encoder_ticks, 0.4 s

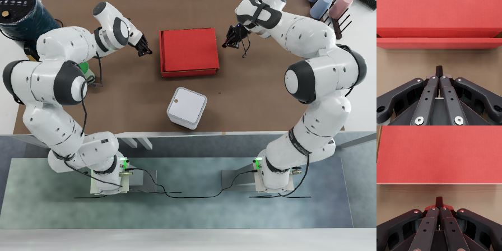R joints 10 15 2 -115 39 128 -107, 567 -178 71, -6 51 -86, 100 7 -3, 0. L joints 15 11 -32 -126 -30 140 95, 543 208 56, 2 -42 -91, -100 -6 1, 1. Camera -156 16 1131, 27 0 -96, -1 -100 0
2159,2224,2073,736,2496,3508,835,0,2221,2177,1680,611,1712,3640,3127,1

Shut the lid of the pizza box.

2163,2230,2075,714,2511,3548,812,0,2221,2177,1680,611,1712,3640,3127,1
